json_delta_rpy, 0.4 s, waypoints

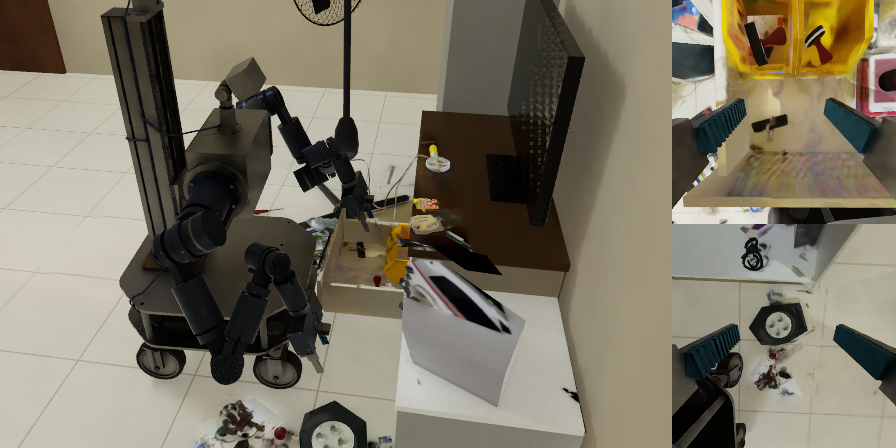R 318 -429 459, 33 0 -94, -1 -100 0, 92. L 399 193 462, 40 -3 -91, -8 -100 0, 75. Camera 473 -1494 1605, -9 82 -56, 99 11 0

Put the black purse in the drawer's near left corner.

{"done": true}
